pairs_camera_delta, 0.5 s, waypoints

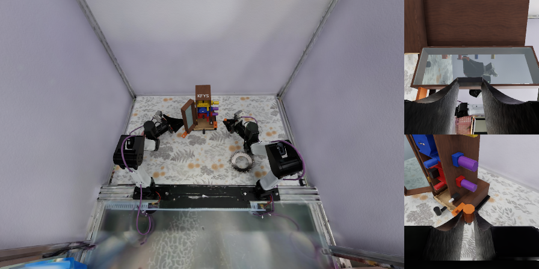R 144 -82 976, -64 -65 41, 77 -56 31, 17. L -124 -76 957, 76 -57 31, -3 -50 -87, 36. Camera 957, -2 -51 -86

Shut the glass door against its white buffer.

R: position x=+0 y=+0 z=-1 rotation rx=-0.2 ry=+0.1 rz=+0.2 grip=-17 | L: position x=+72 y=+43 z=-21 rotation rx=-1.5 ry=-8.1 rz=-14.0 grip=-5
